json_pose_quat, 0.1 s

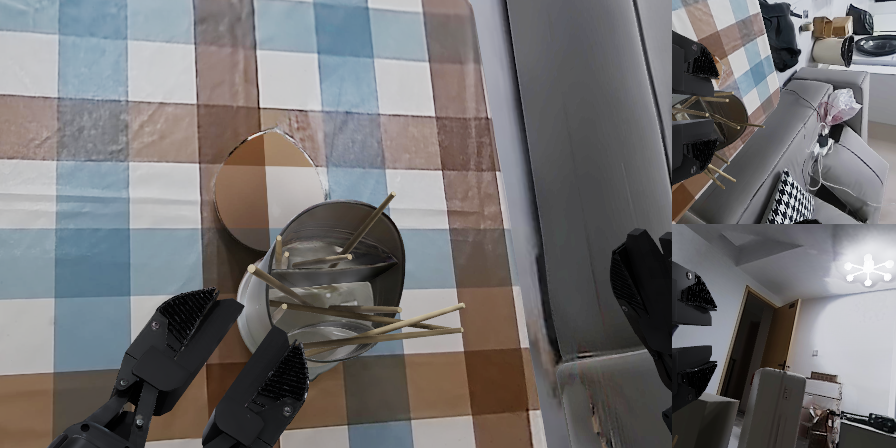R 382 -123 340, 80 53 28, 33 0 -94, 18. L 355 116 256, 69 -59 -41, -59 -79 16, 21. Camera 297 206 709, 25 -31 -92, -8 -95 30
{"right": {"position": [0.382, -0.123, 0.340], "rotation": [0.666, -0.553, 0.236, -0.442], "gripper": 0.018}, "left": {"position": [0.355, 0.116, 0.256], "rotation": [0.233, 0.810, -0.222, 0.490], "gripper": 0.021}}

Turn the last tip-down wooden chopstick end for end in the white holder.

{"right": {"position": [0.382, -0.122, 0.341], "rotation": [0.666, -0.553, 0.237, -0.442], "gripper": 0.019}, "left": {"position": [0.368, 0.131, 0.240], "rotation": [0.279, 0.788, -0.275, 0.475], "gripper": 0.022}}
